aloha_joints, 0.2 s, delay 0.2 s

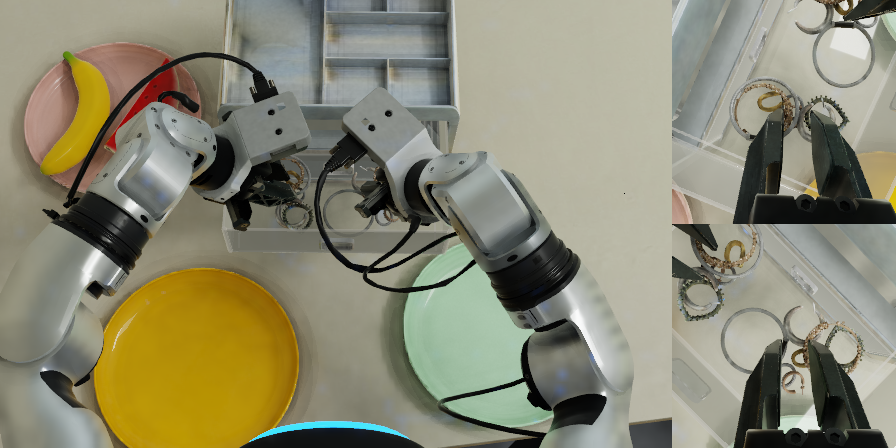R joints -62 -27 30 13 33 81 23, 379 -30 111, 41 41 -81, 71 -70 1, 17. L joints -77 39 -63 31 -38 42 -57, 378 59 111, 20 -54 -81, -93 -36 1, 18. Camera -1 -2 874, 41 1 -91, 2 -100 0
[-1.351, 0.675, -1.105, 0.549, -0.655, 0.733, -0.990, 0.22, -1.085, -0.468, 0.516, 0.233, 0.579, 1.420, 0.399, 0.21]

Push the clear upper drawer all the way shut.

[-1.442, 0.866, -1.074, 0.389, -0.707, 0.846, -1.072, 0.24, -1.189, -0.569, 0.453, 0.078, 0.674, 1.549, 0.485, 0.20]
